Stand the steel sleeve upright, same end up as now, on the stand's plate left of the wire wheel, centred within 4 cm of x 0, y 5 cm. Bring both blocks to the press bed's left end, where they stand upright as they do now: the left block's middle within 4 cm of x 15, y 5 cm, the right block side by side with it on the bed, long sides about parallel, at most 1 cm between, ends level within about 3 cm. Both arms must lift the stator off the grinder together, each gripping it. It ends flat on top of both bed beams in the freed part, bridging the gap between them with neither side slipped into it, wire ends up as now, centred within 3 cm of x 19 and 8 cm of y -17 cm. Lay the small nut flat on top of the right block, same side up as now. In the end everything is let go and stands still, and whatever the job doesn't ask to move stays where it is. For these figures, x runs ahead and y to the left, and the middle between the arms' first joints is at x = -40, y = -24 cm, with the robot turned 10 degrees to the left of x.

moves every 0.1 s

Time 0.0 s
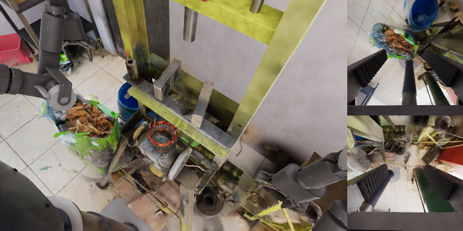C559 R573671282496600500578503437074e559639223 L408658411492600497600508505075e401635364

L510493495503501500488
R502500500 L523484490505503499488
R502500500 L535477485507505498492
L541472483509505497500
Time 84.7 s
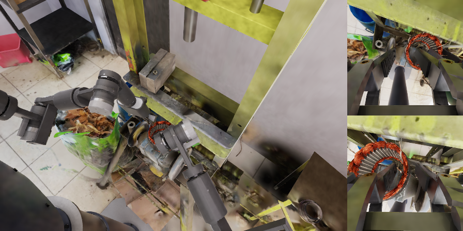C559 R503704345511589544590509458041e540642243 L475689356518597517592490461043e394651349

L504505491e499504493
L501501497
hold
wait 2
L503514501500500499500e495508487
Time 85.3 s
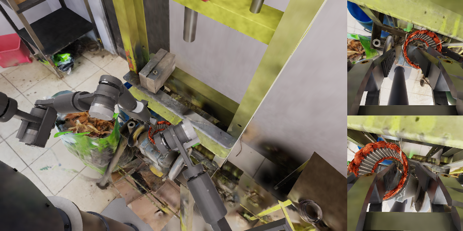C559 R503704345511589544590509458041e540642243 L477690355519597518591490460043e393652346

L505542503e488520461
L500551499e487521454
L495531494e493511474
L497508495
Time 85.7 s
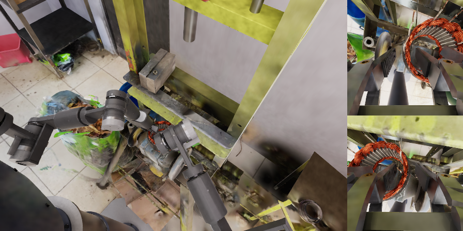C559 R503704345511589544590509458041e540642243 L477705355518597518591490460043e389658334

hold
hold
hold
R500501499501500499460 L501499501500501500460
R501501498501500499460 L502498502500501500460
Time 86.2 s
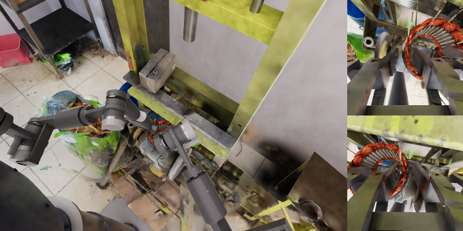C559 R503703346512588545590509458024e540642243 L477704355519597517591490460025e389658335

R500501498500500500471 L501498501500500500469e499498512
R500501500500500499482 L500499500500500500481e498498511
R500500500500500499482 L500499503501500500481
R500500500500500500482 L500500501500501500481
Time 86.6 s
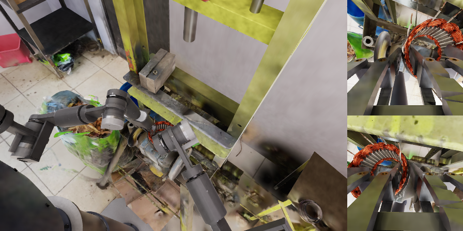C559 R503703346513588545590508458019e540642243 L477704355518597517591489461019e389657337

R498498497499500501490 L498497498
R495496494498500501490 L496495495499501501490
R494496493 L495495492498500502490
R494497492499500501490 L495496492e499498512
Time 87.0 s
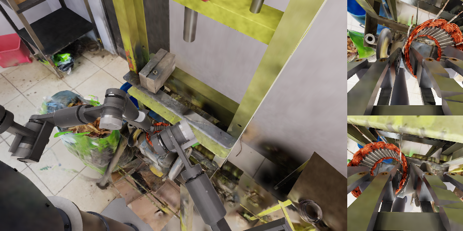C559 R501702343511589543590509458018e540642243 L475703353516597515592491461018e389657337

R495499493 L496497494e496498515
R495495492 L494494495500501500490
R493491489499500500490e506495502 L493491489
R495485489e508491504 L495486488
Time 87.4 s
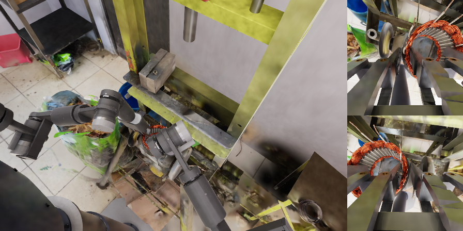C559 R498700338510590541590510457018e540641243 L472700349516598515591491460018e388657339

R498481491 L497481489
R499488496 L500488494e506496504
R500496500 L502496498e503497506
hold
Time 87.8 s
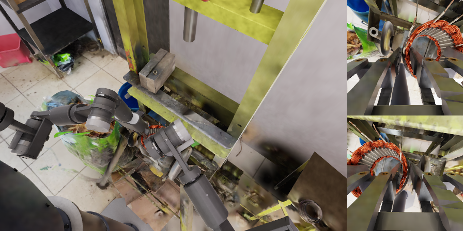C559 R497696336510590541590509457018e542639244 L471696347516598514591491460018e390656340

hold
hold
R502485497501501501490 L502483499500501501490
R503470494501502501490 L505468497500502501490
R506460495501503501490 L509457497501503500490
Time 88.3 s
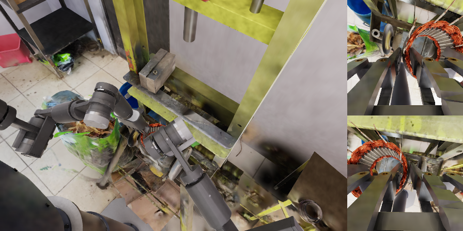C559 R498688334510590542589511455018e544637245 L472688345515598514590492458018e396653340

R506455496502503501490 L509453497501503501490
R507453498503502500490e515474516 L511451498501502500490e531472513
R507453500502502500490e516469519 L511451499501502499490e529470517
R510451504 L510450505503501498490
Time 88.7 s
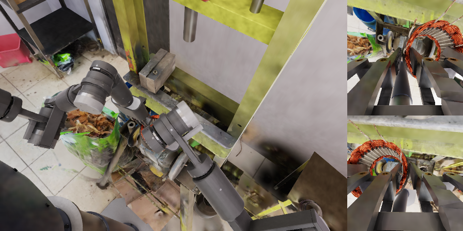C559 R500669332511590543588512453018e548627251 L475668345514598515589494454018e408642345

R508452506502501499490 L510451506
R507452507503502499490 L510452507502501498490
R507452507503502499490e508464519 L510451509502501498490
R512458514503502498490e512462516 L515457515503501497490
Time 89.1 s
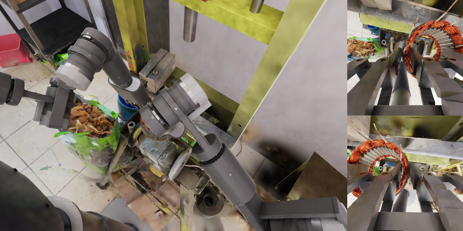C559 R504650335513589545587511451017e551616258 L479649347516597517588493453018e416627354

R520461521504501496490 L521462522505501496490
R516478517503501497490 L516479518503500498490e503472524
R511494512502501499490 L511493514502500498490e497481523
R509499510502501500490e509490497 L508498515
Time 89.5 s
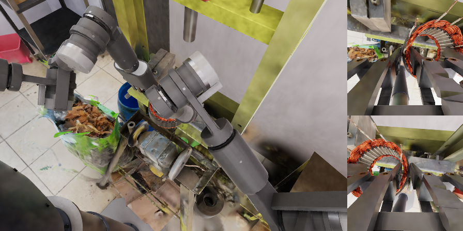C559 R510643341517586548587510451017e554608261 L485642354520596520587492451018e418617363

R510500510502502499490e509488498 L509499513502500499490
R512499510502502498490 L510499511
R510499510 L508500511502499499490e495489515
R507500507 L506500508e495489516
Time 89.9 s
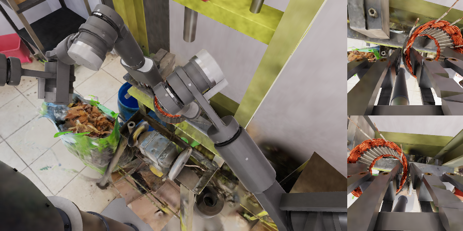C559 R514643345518585549587509451017e557605259 L489642358521595522586492450018e417614367

R507502507501501499490 L506501511501500499490
R508503509e507491498 L509502511
R509503509501501500490e508489497 L509503511501499499490
R512502509501502499490 L509502510
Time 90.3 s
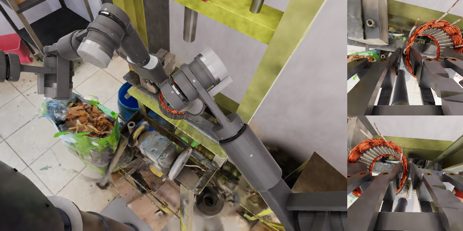C559 R518644348520584550586509451017e559603259 L493643362523595523586492449018e416612370

R510503509501502499490 L509503510501500499490
R509504509 L509503511e497494508
R507503507501501500490 L506502509501499499490e497494507
R508503507e506494497 L507502509
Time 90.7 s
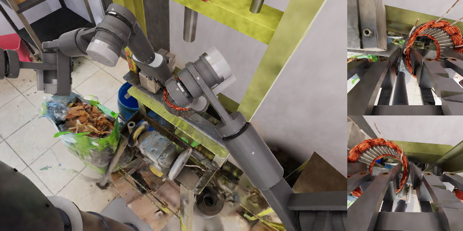C559 R521645352521583551586509450017e559603258 L496644366524594524585492449018e416610372

R509504508e506492497 L509504509
R512505508501502499490 L509505509
R510505508 L509505509501499499490
R508505507 L508504508
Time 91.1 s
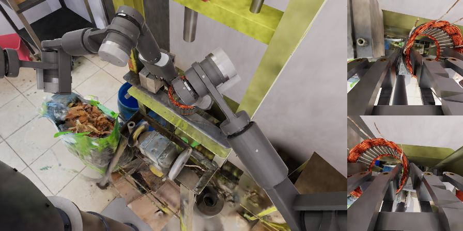C559 R525647355522583552586508450017e561602257 L500647369525594525585492448018e416610372

R507504506 L507504507
R507504505 L506503507
R506503505501501500490 L506502506500499499490
R505503505e503494499 L505503505
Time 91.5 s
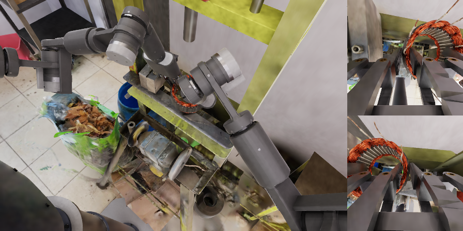C559 R528649358523582552586508449017e561602257 L503648372525593526585491448018e416609373

R504503504e503493499 L504503505
R506502503 L505502505
R505502503 L504502504
R504502503 L503502504
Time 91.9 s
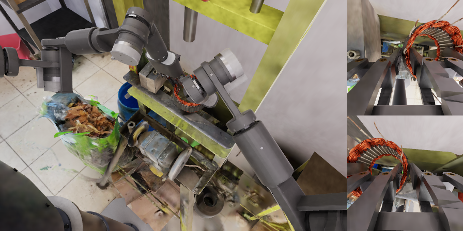C559 R529650359523582552586508449017e562601256 L505649373525593525585491448018e416609373

R503502503 L503501504500499499490
R503502503501501500490 L503501504
R503501502 L503501503
R502501502 L502502502
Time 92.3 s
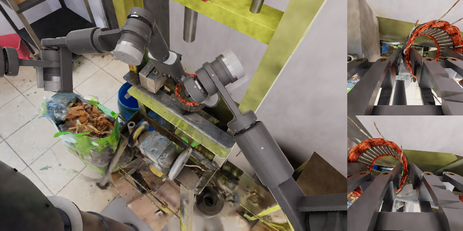C559 R531651360523582553586508449017e562601256 L506650374526593526584491447018e416609373

R502501502 L502501503
R502502502 L502501503
R502501502 L502501502
R501501501e501494501 L502501502
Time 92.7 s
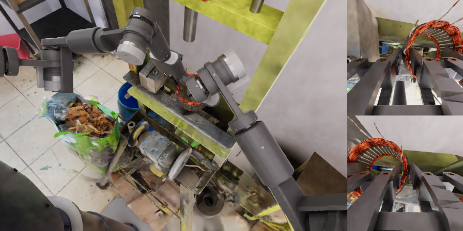C559 R531651361523582553586509449017e562601256 L507650375526593526584491447018e416608373

R501501501e502494501 L502500502
R503500501 L501500502
R502500502 L501500502500499499490
R502501502 L502501502e501503497
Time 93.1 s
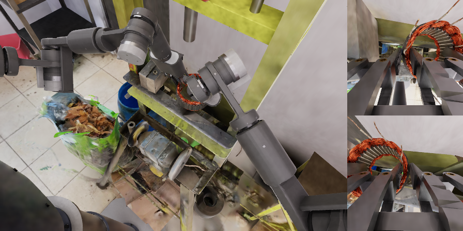C559 R532651361523582553586508449017e563600256 L508651375526593526584491447018e416608373

R502501501 L502501502e502503496
R502501501 L502501501
R502501501500501500490 L502501502
R501501501 L501501502
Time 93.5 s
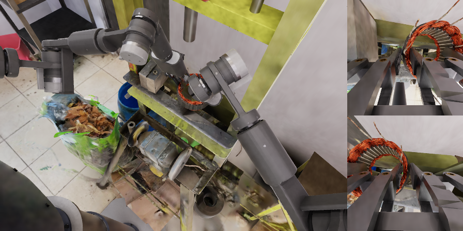C559 R533652362523582553586508449017e563600256 L508651376527593526584491447018e416609372

hold
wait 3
R500501501 L500501501499499500490
R500501501498501500490 L500502501498499500490
R500501500497501500490 L500502501497499500490
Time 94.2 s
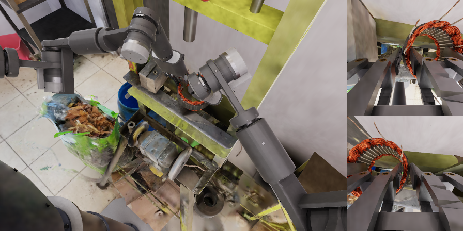C559 R533652362524583551585507449017e562600257 L509652376526593524584490447018e416609372

R499501501497501501490 L500502501497500500490
R499502501497501501490 L500502501497499500490
R500501501497501500490 L499502501497499500490
R500501500497500500490 L499502501497499500490
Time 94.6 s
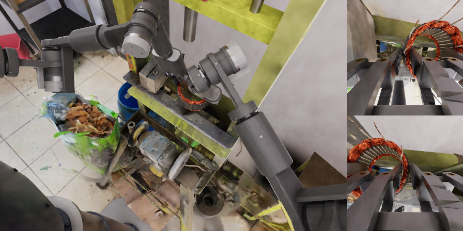C559 R533653362523585548585506448017e560599259 L508653376526595520584488447018e416609373

R499501501498500501490 L500501501497499500490
R500501501498501501490 L500502501
R500501500498501500490 L500502500498499500490
R500502500498501500490 L499502500e498496505
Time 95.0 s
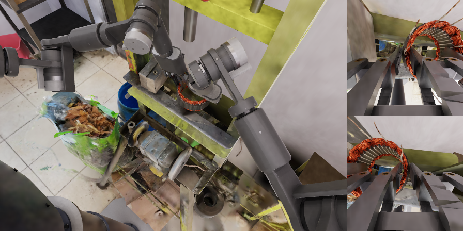C559 R533653362523586545585505448017e560598260 L508654376526595517584487448018e415609373

R500502501498500500490 L499503501498499500490e497496506
R500501501498500501490 L499502502
R500501500498501501490 L500502501498499500490
R500501500498501500490 L500502501
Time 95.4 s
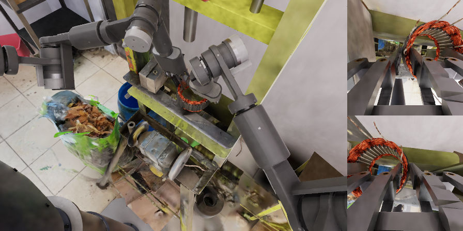C559 R533654362522588543585504448017e559597261 L508655377525596515584486448018e415608374

L500502501498499500490
R500502500 L500502500
R500503500 L500502500
R500503500 L499502500
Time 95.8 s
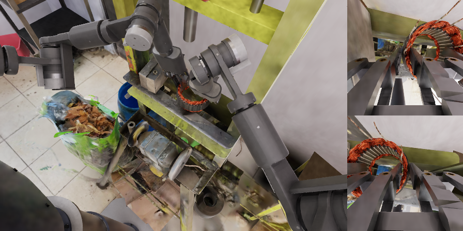C559 R533655362522588542585503448017e558597261 L508655377525596514584485448018e414609374

R500503499 L500502500
R500503499 L500503500
R500503500 L500503500
R500503500 L500502500
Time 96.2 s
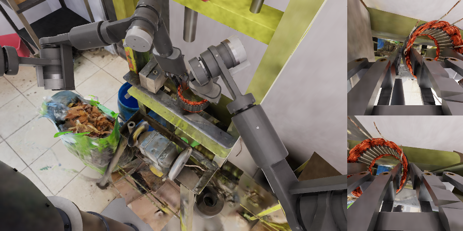C559 R533655362523588542585503448017e558598261 L508656377525596514584485449018e414609375

R500503500 L500503499
R500503500 L500503499
R500503500 L500503500e498498503
R500503499 L500503500e498498503
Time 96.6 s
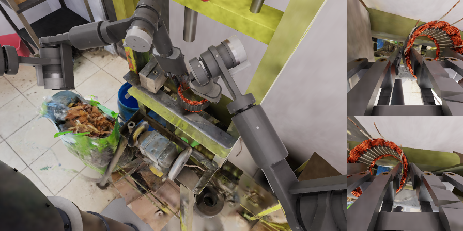C559 R533655363523587543585503448017e558598261 L509656377526596514585484449018e414609375

R500500500 L500500500
R500500500 L500500500
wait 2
R500501500500500500520 L500501499500500500518
R500501500500500500520 L500501500500500500518
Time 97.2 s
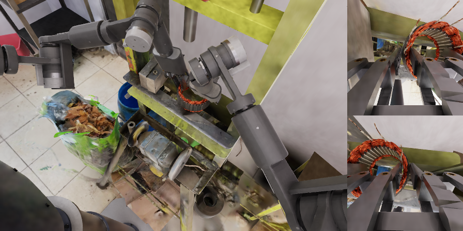C559 R533655363523587543585504447024e558598261 L509656377526596514585484450024e414608375

R500501500500500500518 L500501500500500500516
R500500500500499499505 L499500500500501500505
hold
hold
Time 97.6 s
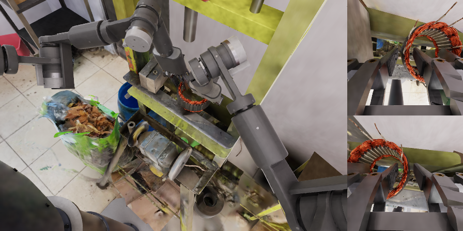C559 R533655363523587543585504447034e558597261 L509656377526595514585484450033e414608375

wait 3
R498487496 L497488496
R494475492 L495475493
R491464489 L492464488
R488457485 L489457483
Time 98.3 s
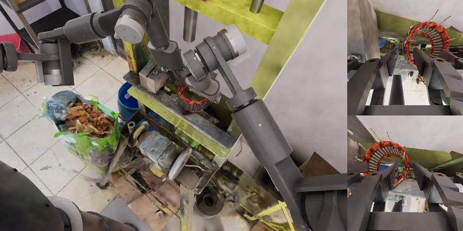C559 R529645358523588542585503448034e559593262 L505646373525596514585485450033e415605376

R487459478 L483460479
R486465472 L478465477
R489473473 L477473481
R493479476 L479479485
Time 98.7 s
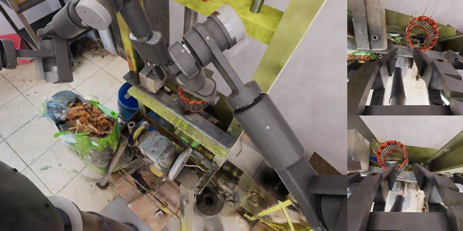C559 R524632347523588543585503448034e561587262 L495632365526596514585484450033e416602376

R497489487 L489490492
R500496498 L499497497
Le499496503
Le499496503
